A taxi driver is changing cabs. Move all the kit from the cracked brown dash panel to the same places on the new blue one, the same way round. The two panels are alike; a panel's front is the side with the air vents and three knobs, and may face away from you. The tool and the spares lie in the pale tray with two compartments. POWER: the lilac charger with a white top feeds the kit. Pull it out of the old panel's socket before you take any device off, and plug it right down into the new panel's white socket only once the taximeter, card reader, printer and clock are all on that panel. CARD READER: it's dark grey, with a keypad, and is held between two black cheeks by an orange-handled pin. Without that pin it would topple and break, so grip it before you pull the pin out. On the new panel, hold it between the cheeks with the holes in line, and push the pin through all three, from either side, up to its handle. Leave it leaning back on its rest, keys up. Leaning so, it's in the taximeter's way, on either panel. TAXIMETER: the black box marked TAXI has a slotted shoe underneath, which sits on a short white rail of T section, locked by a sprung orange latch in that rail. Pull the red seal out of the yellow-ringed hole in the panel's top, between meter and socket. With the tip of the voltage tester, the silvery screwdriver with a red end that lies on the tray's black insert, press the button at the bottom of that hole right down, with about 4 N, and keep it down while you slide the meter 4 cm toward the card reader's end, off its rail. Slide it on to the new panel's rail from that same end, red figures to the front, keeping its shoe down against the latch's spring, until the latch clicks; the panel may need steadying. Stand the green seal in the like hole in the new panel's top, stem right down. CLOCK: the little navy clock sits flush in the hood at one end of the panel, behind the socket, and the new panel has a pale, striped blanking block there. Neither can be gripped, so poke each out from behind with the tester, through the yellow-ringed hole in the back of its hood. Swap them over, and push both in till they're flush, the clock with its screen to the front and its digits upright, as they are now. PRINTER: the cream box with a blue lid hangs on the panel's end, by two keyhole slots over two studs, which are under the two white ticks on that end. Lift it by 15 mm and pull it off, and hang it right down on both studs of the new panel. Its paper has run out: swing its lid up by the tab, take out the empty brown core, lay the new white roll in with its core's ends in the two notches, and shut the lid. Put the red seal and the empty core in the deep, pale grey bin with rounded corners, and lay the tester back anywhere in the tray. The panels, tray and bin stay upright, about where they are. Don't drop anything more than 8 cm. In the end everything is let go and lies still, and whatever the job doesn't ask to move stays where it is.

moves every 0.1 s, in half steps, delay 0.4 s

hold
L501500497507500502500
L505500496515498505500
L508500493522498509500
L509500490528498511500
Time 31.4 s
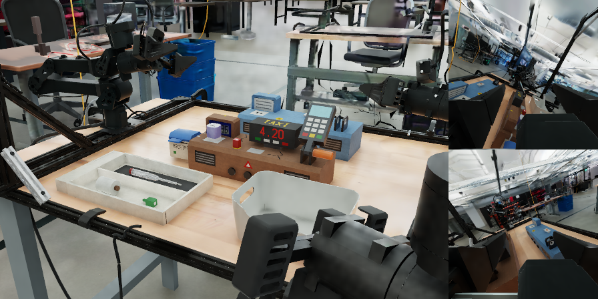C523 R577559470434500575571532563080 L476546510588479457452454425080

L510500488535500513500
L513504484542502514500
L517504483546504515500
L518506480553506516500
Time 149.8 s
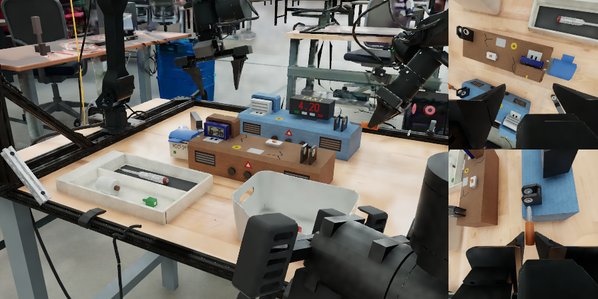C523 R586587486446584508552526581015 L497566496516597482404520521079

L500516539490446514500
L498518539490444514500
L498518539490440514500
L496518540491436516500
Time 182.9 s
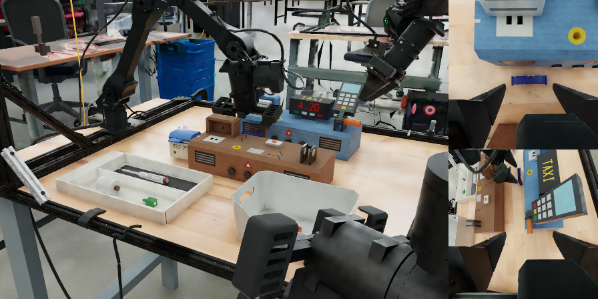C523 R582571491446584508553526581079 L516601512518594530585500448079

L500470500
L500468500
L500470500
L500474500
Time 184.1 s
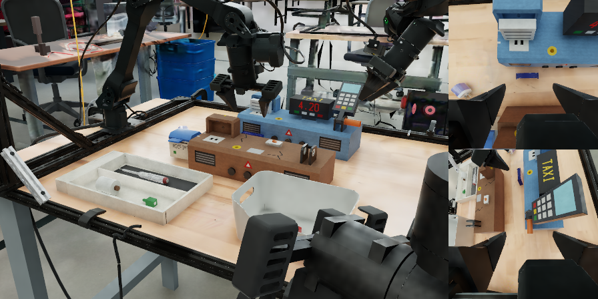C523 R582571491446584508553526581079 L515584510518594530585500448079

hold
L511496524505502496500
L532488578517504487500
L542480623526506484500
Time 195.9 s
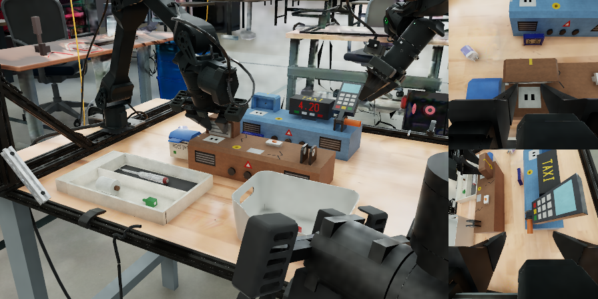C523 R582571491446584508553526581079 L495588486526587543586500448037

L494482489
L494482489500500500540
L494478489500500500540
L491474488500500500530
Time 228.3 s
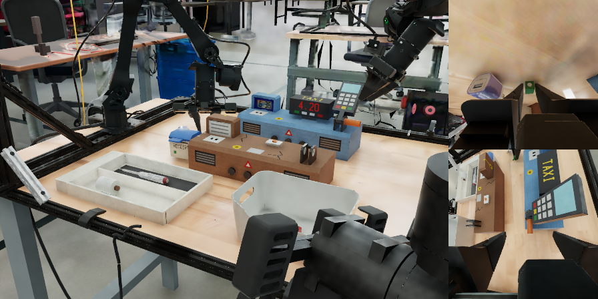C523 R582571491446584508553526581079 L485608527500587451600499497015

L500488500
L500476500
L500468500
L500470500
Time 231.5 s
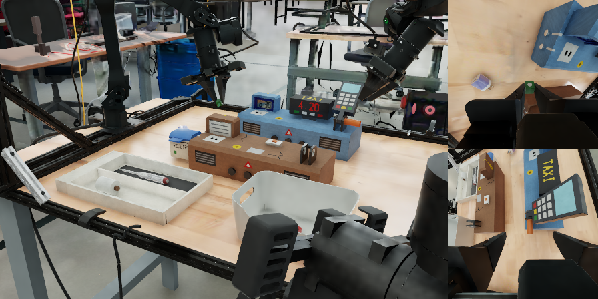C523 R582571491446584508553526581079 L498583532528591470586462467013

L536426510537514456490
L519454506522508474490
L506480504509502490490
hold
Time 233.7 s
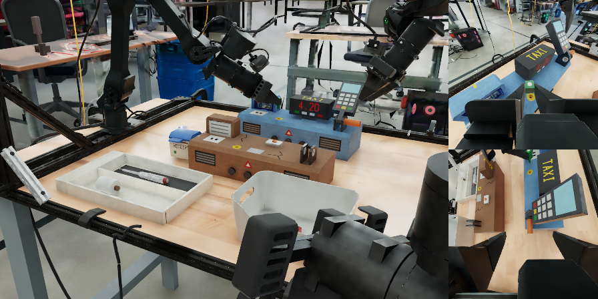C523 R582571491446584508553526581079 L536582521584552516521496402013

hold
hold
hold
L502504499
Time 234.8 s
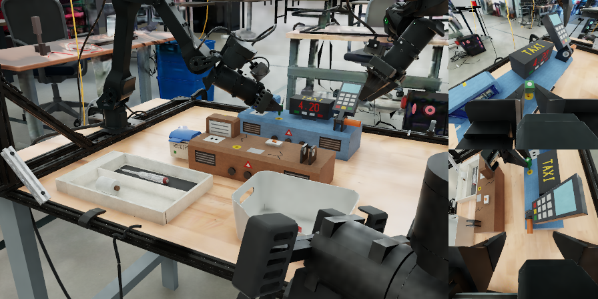C523 R582571491446584508553526581079 L536585519585549518520500402013

L500508500
L500510500
L500508500
L500508500
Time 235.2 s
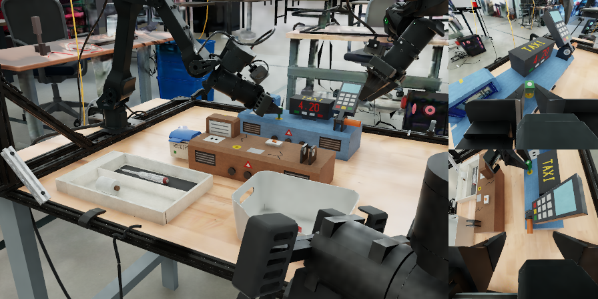C523 R582571491446584508553526581079 L536587519585549518520500402013

L500510500
L500508500
L500510500
L500510500
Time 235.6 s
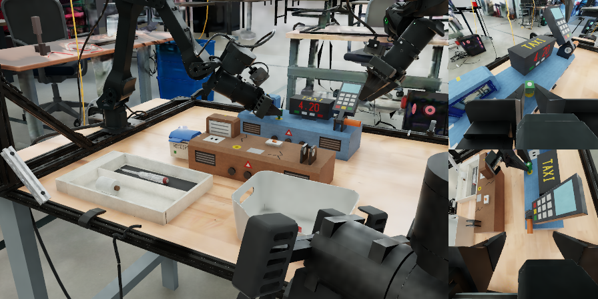C523 R582571491446584508553526581079 L536588519585549518520500402013

L500506500
hold
hold
hold
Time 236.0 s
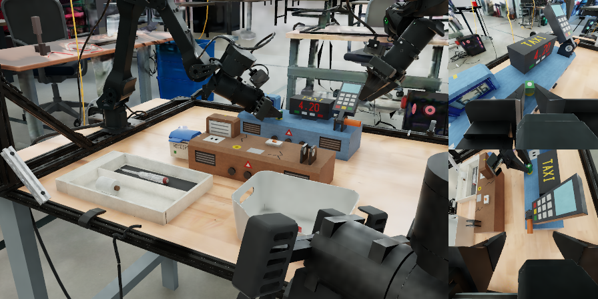C523 R582571491446584508553526581079 L536589519585549518520501402013

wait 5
L500500500500500500517
L500500500500500500517
L500500500500500500515
hold
hold
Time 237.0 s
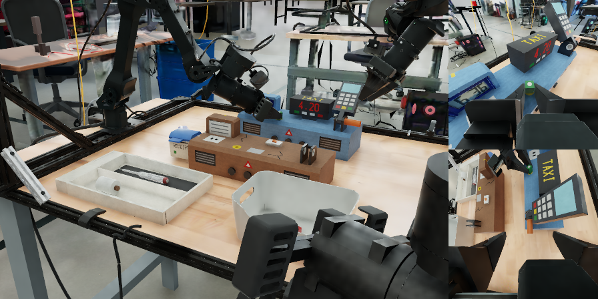C523 R582571491446584508553526581079 L536590519585549518520501402014

hold
hold
L489494498
L479488495
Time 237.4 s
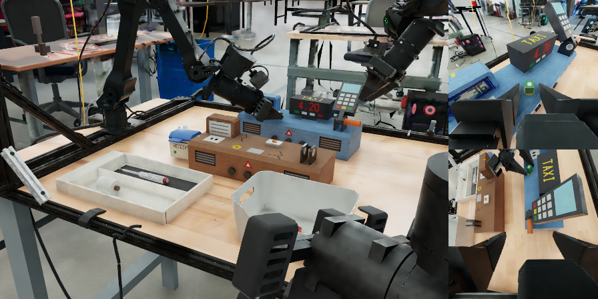C523 R582571491446584508553526581079 L536590519585549518520501402029

L474486495
L474486495498498501540
L474486495498498501540
L474486495500500500537
L477488496500500500518
L487482501500500500508
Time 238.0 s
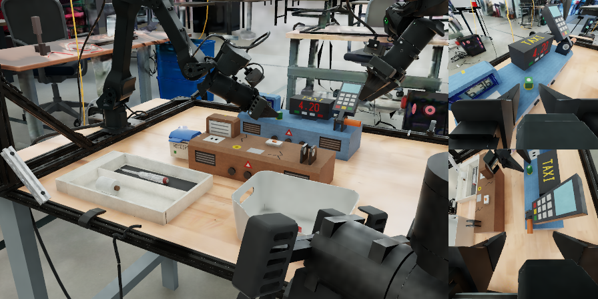C523 R582571491446584508553526581079 L532588518585549518520501402036

L496474500
L500468500
L500466500
L500474500
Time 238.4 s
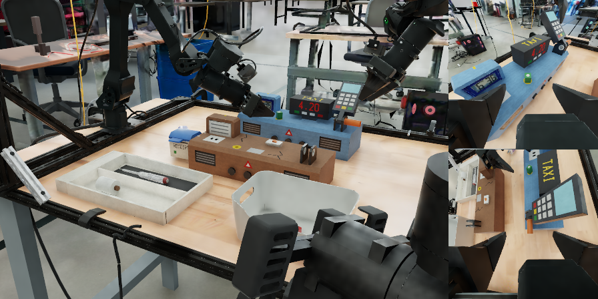C523 R582571491446584508553526581079 L528585517585549518520501402078

L501476502
L500474500
L500468500
L498468501
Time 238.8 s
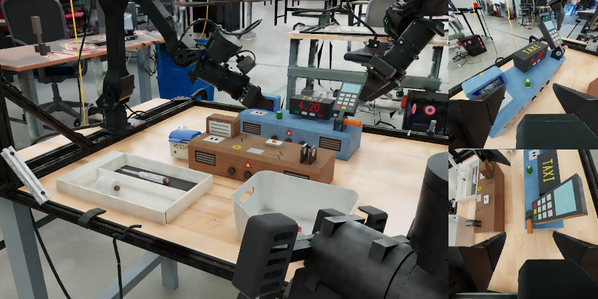C523 R582571491446584508553526581079 L527579517585549518520501402079

L500474500
L500486500
L500496500
hold
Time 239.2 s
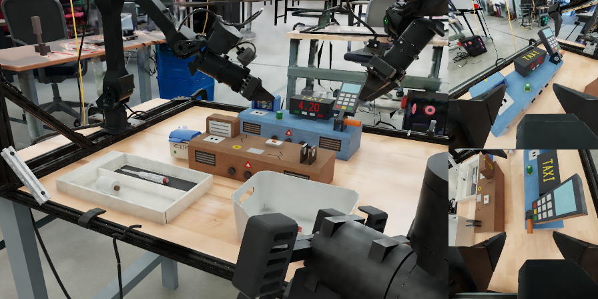C523 R582571491446584508553526581079 L528574518585549518520501402079

hold
L492500497501502502500
L470498482500510506500
L439502463502522512500
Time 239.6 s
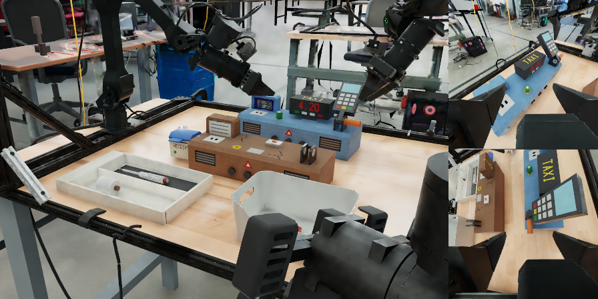C523 R582571491446584508553526581079 L528572518585549518520500402079

L408506449503532518500
L381514446504540522500
L362524452505546524500
L352534460505548526500
L348542472505548526500
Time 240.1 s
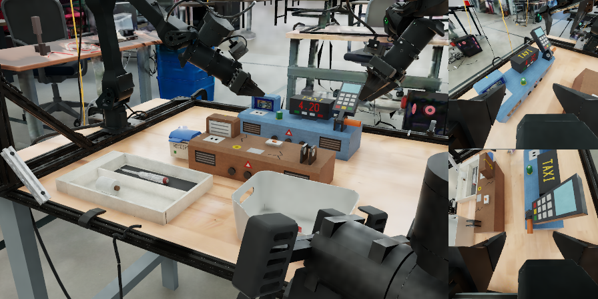C523 R582571491446584508553526581079 L519571513584554510510502401079

L354548482504546526500
L369552494505542524500
L392546502505536519500
L419538507504526516500
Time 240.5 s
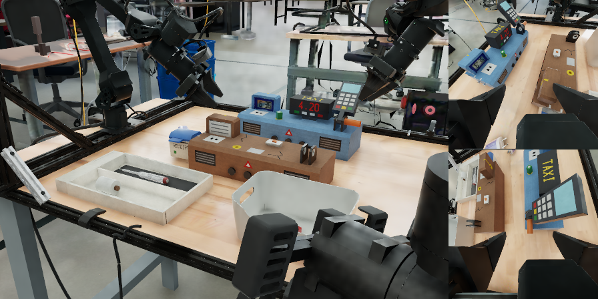C523 R582571491446584508553526581079 L491576504573567486478504402079

L453524505502516510500
L479510501501506504500
L496500500
hold
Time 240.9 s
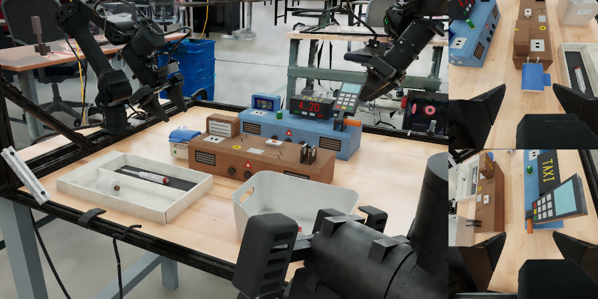C523 R582571491446584508553526581079 L467585503556578471452501412079

hold
hold
hold
L504512499500500500491
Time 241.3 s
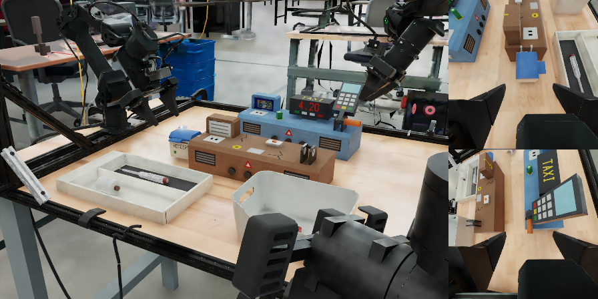C523 R582571491446584508553526581079 L463587503552580469448501415079

L509522496500500500491
L511530494500500500494
L511528494
L509528495
L509528495
L507522495499502498500
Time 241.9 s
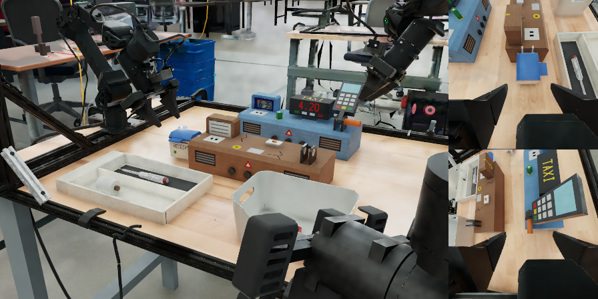C523 R582571491446584508553526581079 L464589503553579469449500414071

L511520494
L514522491
L515524490
L509516495
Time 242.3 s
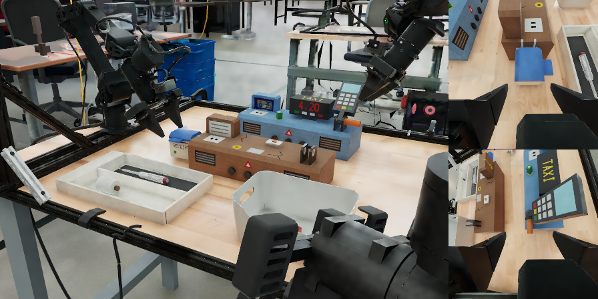C523 R582571491446584508553526581079 L466595502552579469449501414071

L509516495
L512520491
L514522491
L509514495
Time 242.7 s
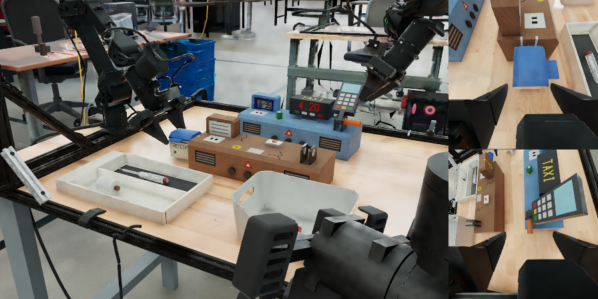C523 R582571491446584508553526581079 L468599500553579469448501414071

L505508496
L503506497
L503504497
L502504499500500500460
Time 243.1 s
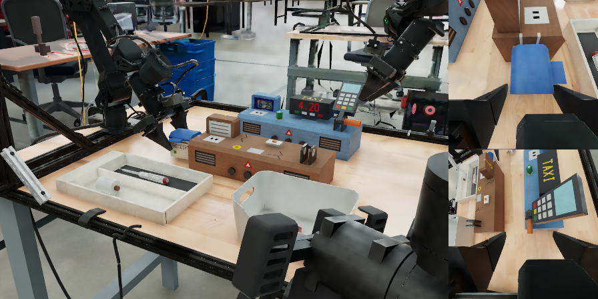C523 R582571491446584508553526581079 L470602499553579469448501414071

L500502500500500500460
L499500498500500500460
L498500501500500500460
L498500501500500500460
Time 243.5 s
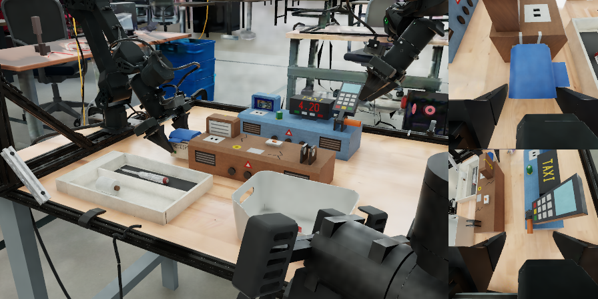C523 R582571491446584508553526581079 L471604499553579469448501414064

L500500500500500500460
L500488500
L498478501
L499476498
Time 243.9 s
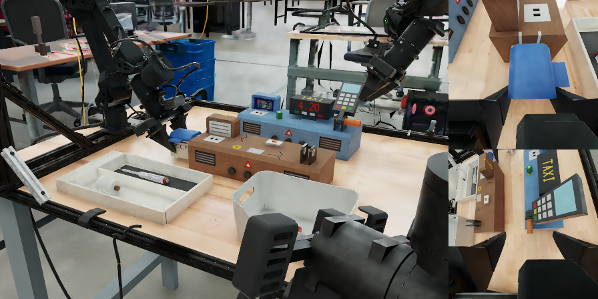C523 R582571491446584508553526581079 L471604499553579469448501414054

L491486505
L481494512
L486500509
L486496509
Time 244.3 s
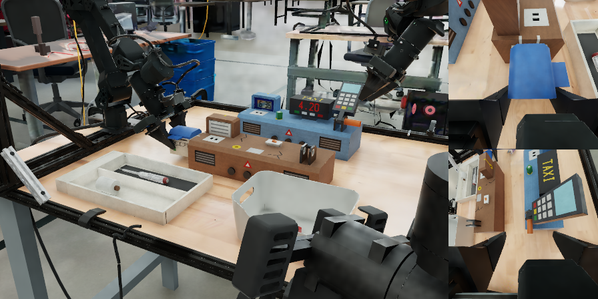C523 R582571491446584508553526581079 L471601499552579469448501414054

L483488511
L485492510
L493484505
L500472500
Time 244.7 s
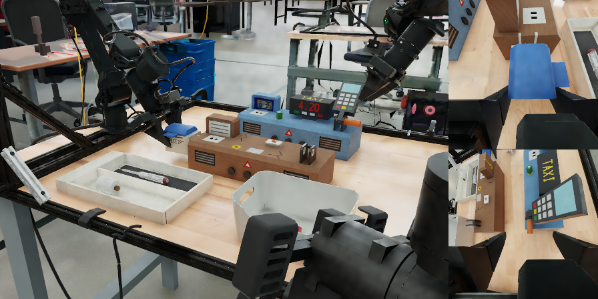C523 R582571491446584508553526581079 L468600500552579469448501415054

L501468497
L502468499
L503474501
L502472499
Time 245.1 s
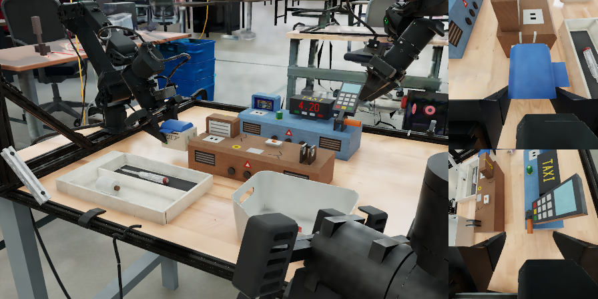C523 R582571491446584508553526581079 L465598502552579469448501415054

L502468499
L500466500
L500468500
L500474500
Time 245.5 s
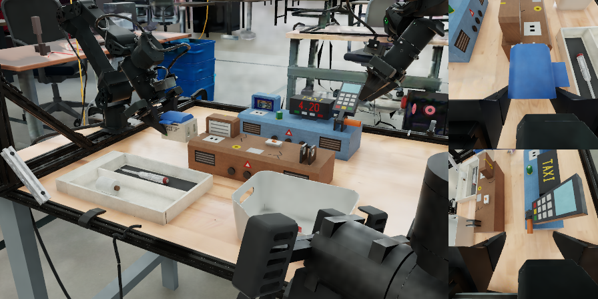C523 R582571491446584508553526581079 L466592502552579469448501414054

L502484499
L502494499
hold
hold
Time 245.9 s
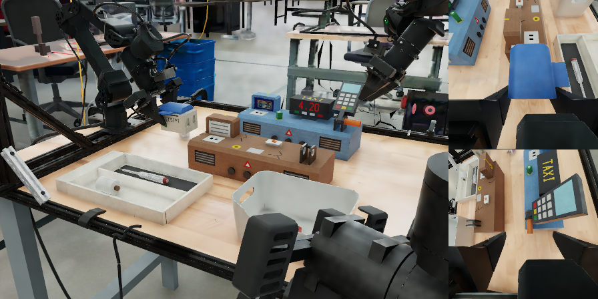C523 R582571491446584508553526581079 L466587502552579469448501414054

hold
L503498501
L509496507503500501490
L521494516507502502490
L528494524509502501490
L535492532511502500490
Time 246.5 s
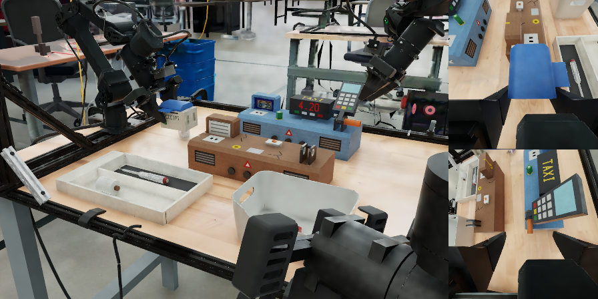C523 R582571491446584508553526581079 L466585502553579469448501414054

L542490542511502502490
L545488551511504502490
L547488557509506501490
L548486565509504501490
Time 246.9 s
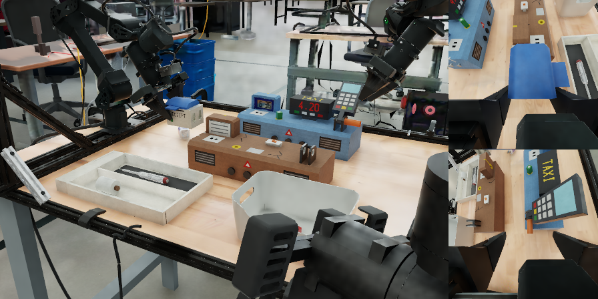C523 R582571491446584508553526581079 L470584505552581472448504415054

L547486572508504499490
L542486578506504498490
L537486582505504496490
L531486582505504496490
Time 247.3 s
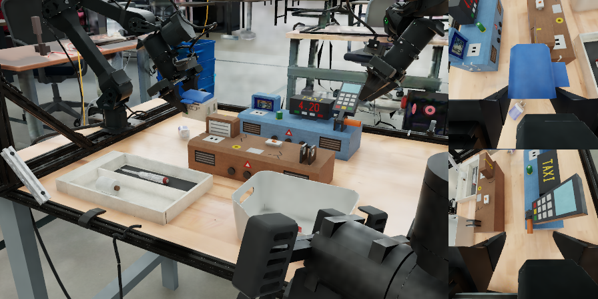C523 R582571491446584508553526581079 L479582516550583477446509417054

L523486579504502494490
L519488572504502494490
L513490562502502495490
L509492546502502495490
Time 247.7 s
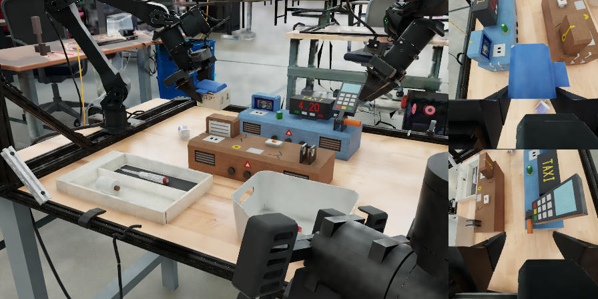C523 R582571491446584508553526581079 L488579532551583479444513418054

L504496526
L501498508
hold
hold
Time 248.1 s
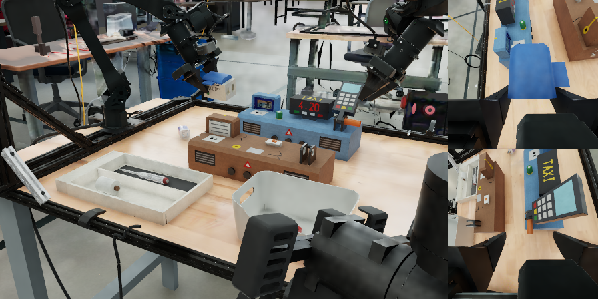C523 R582571491446584508553526581079 L491577546554582480444517419054

hold
hold
L506512504498500501490
L518542514491498505490
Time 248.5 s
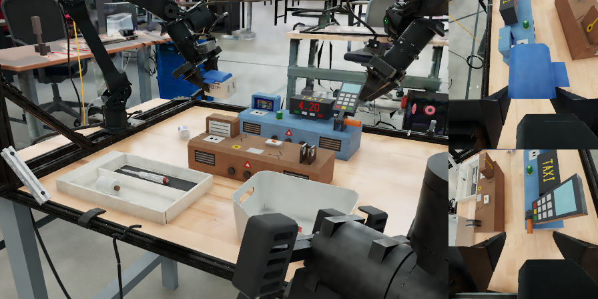C523 R582571491446584508553526581079 L492576548554581480443518419054

L531576525485498510490
L531598527480496514490
L524596523481496512490
L512568515486496508490
L505530507494498502490
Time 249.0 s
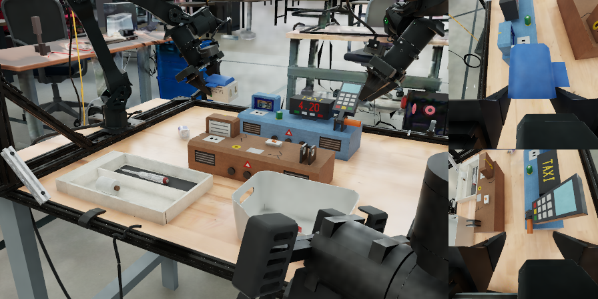C523 R582571491446584508553526581079 L494582549552582477444513418054

L500506500
hold
hold
hold
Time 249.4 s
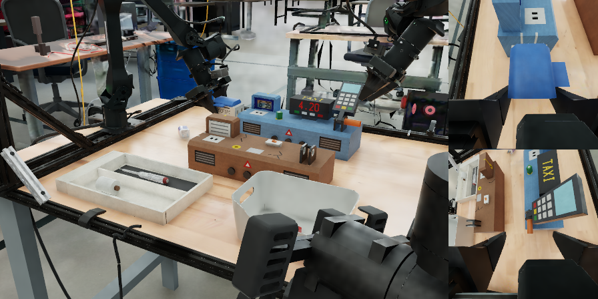C523 R582571491446584508553526581079 L498598553548582469446500416054

hold
L507502495
L514504491
L515504490500502500490
L512502493
L507500495
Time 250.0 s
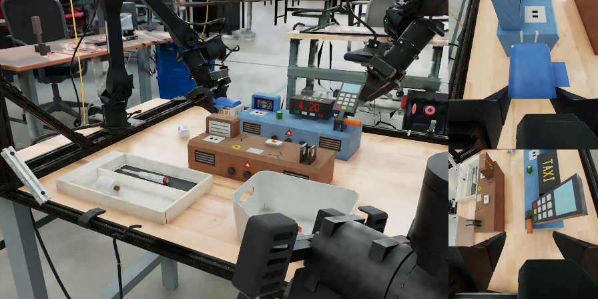C523 R582571491446584508553526581079 L498598553548582469446500416054

L507500497
L507500497
L507500497
L507500497
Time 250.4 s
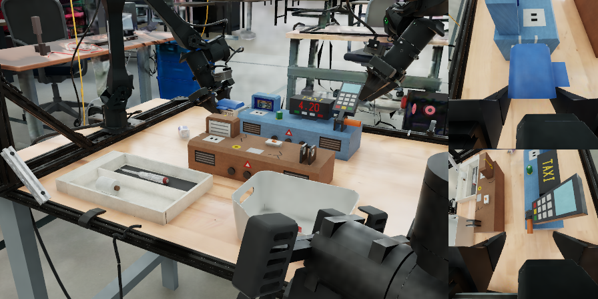C523 R582571491446584508553526581079 L500599551547582469445500417054

L507500497
L507500495
L505500496
L503500497
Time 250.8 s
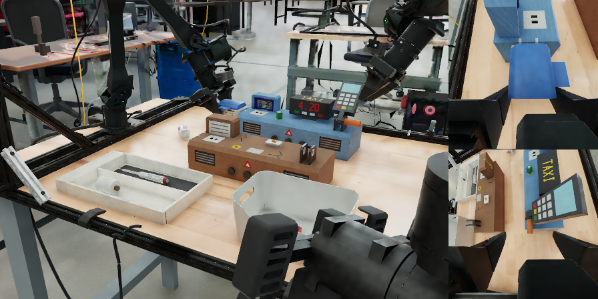C523 R582571491446584508553526581079 L501599551547582469445500417054

hold
L502504499
L502508499
L500508500
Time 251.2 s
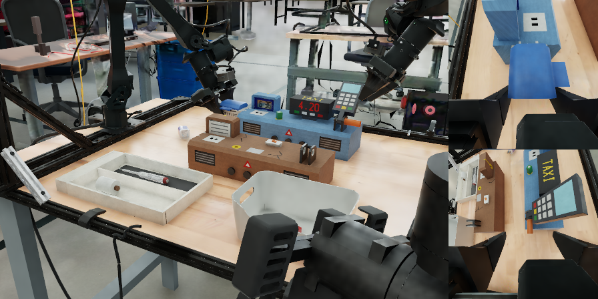C523 R582571491446584508553526581079 L502599550547582469445500417054

L500508500
L500510500
L500508500
L500508500
L500508500
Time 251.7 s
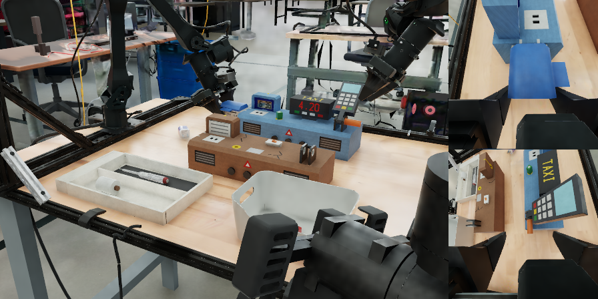C523 R582571491446584508553526581079 L502600550547583469445500416054

L500508500
L500508500
L500508500
L498508501
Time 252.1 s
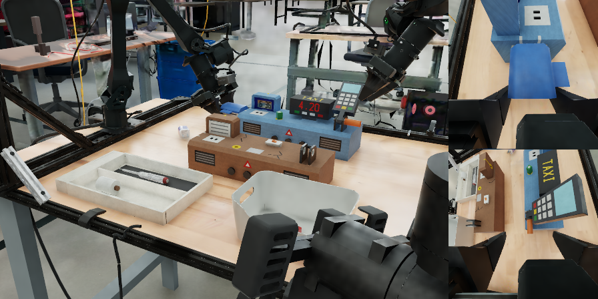C523 R582571491446584508553526581079 L503602550547583469445500416054

L499506498
L499504498
hold
hold
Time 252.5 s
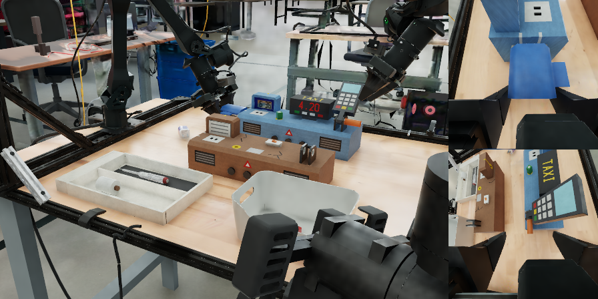C523 R582571491446584508553526581079 L503603550548582469445500416054

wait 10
L498504501498500501517
L498504501498500501517
L500502500501500502515
L499500498
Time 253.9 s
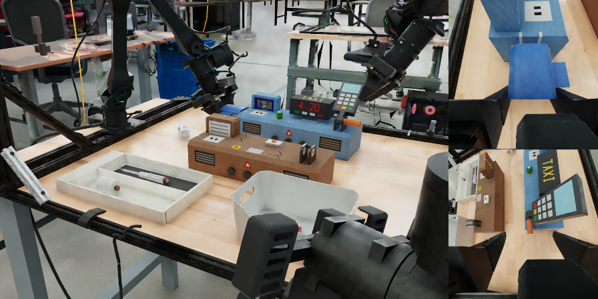C523 R582571491446584508553526581079 L503603550548582469445500416054

hold
hold
hold
L495490504
